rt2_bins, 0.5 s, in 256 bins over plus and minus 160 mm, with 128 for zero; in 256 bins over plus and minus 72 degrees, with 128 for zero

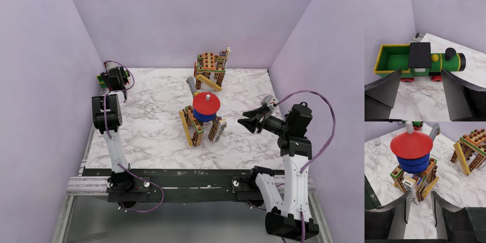R 215 -204 298, 62 75 -21, 77 -63 1, 40. L 607 451 101, 87 45 -23, 46 -89 -2, 76. Camera -161 69 939, 48 -3 -87, -1 -100 2

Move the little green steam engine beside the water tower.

0 128 128 128 128 128 128 139 130 130 127 128 128 129 31
